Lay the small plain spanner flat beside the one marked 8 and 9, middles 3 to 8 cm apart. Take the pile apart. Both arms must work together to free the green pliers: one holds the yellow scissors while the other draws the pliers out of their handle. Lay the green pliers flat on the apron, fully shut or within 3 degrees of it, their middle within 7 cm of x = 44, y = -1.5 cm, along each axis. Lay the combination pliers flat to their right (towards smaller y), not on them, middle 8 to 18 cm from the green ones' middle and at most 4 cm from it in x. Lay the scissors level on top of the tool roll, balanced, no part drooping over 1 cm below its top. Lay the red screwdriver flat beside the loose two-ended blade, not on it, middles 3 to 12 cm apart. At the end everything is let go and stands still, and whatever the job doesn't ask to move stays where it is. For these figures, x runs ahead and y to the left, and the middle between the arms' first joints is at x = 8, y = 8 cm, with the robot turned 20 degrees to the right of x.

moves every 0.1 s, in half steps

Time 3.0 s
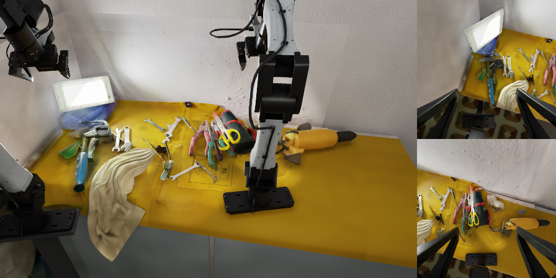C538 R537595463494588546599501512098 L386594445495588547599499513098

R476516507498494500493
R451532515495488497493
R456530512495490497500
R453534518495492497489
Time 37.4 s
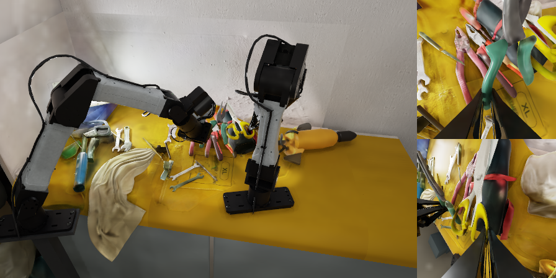C538 R536649458444581516579546540006 L496656450531581549589493455016

L532484495497500493490
L534484496497500493490
L534482496497500493490
L528484494497500493490
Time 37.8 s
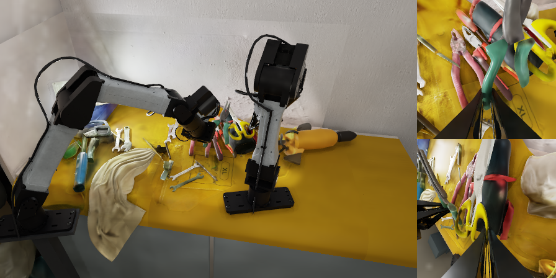C538 R536649458444581516579546540006 L499655450531581549589493455016

L522486495497500493490
L516488493497500493490
L516488493497502493490
L516488493497502493490
L516488493497502493490
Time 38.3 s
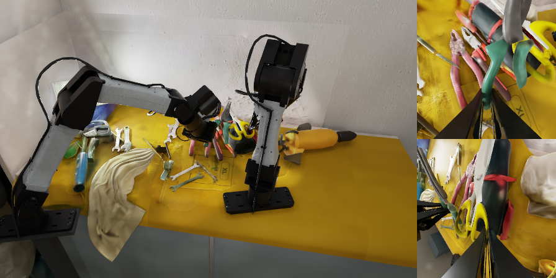C538 R536649458444581516579546540006 L499655450532581549589492456016

L516488493497502493490
L514490493
L510494494
L505498495
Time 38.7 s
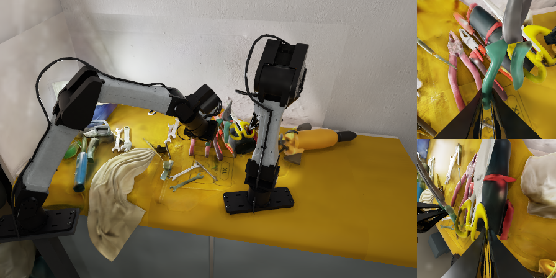C538 R536649458444581516579546540006 L501654450533581549589490455016

hold
hold
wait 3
L480490497
L458482494
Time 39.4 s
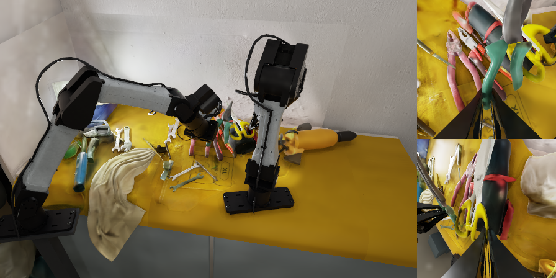C538 R536649458444581516579546540006 L500655449534581548589490455016

L430480500492490500490
L413466510484478496490
L409452530479468491490
L395458535473462492490
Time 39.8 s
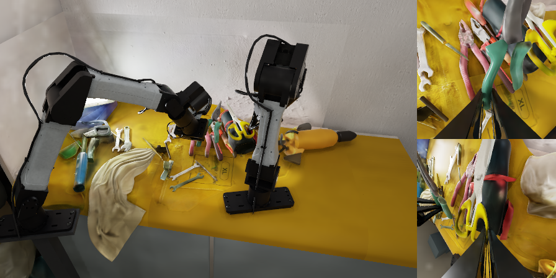C538 R536649458444581516579546540006 L491653450531584544592485464016

L388472529468460495490
L385486516464460498490
L385494508461462499490
L386492504461462499490
